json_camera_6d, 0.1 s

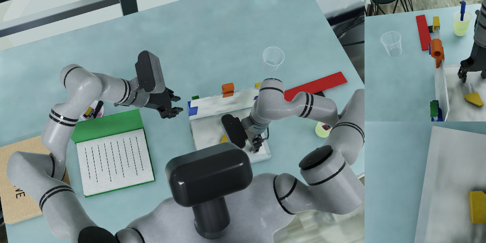R 203 56 1200, 0 35 94, -39 -86 32, 56. L -17 -47 1053, 61 11 78, 22 93 -30, 28. Camera 1194, 0 -36 -93
{"right": {"position": [0.203, 0.056, 1.200], "rotation": [-0.920, 0.365, -0.140, -0.391, -0.862, 0.323], "gripper": 0.056}, "left": {"position": [-0.017, -0.047, 1.053], "rotation": [0.762, -0.356, -0.541, 0.220, 0.928, -0.301], "gripper": 0.028}}

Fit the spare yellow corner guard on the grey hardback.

{"right": {"position": [0.189, 0.051, 1.187], "rotation": [-0.921, 0.363, -0.140, -0.389, -0.862, 0.326], "gripper": 0.056}, "left": {"position": [-0.017, -0.047, 1.053], "rotation": [0.762, -0.357, -0.540, 0.220, 0.927, -0.302], "gripper": 0.028}}
